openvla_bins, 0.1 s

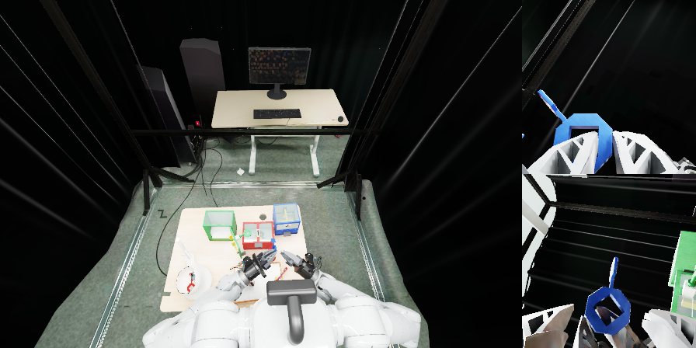R 105 378 1022, -79 -62 7, -22 38 90, 55. L 63 365 1004, 80 -60 10, 33 29 -90, 9. Camera 1274, -1 -64 -77

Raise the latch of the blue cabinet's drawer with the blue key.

128 128 128 127 127 128 179 129 128 128 128 128 128 0
